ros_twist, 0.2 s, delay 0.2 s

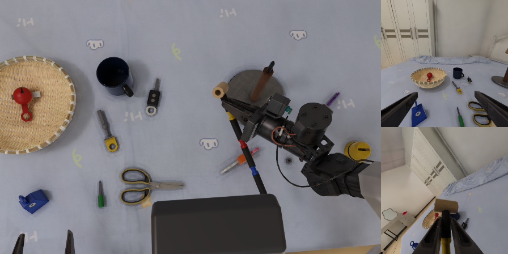R 389 -67 266, 60 77 -20, 54 -58 -61, 14. L 143 333 220, 96 0 -29, 0 -100 2, 94. Camera 168 32 1002, 23 -2 -97, -8 -100 0

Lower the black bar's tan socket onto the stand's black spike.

right_twist: {linear: {x: 0.045, y: -0.057, z: 0.043}, angular: {x: 0.42, y: 0.30, z: -0.50}}
right_gripper: {position: 0.000}
left_twist: {linear: {x: 0.000, y: 0.000, z: 0.000}, angular: {x: 0.00, y: 0.00, z: 0.00}}
left_gripper: {position: 0.094}
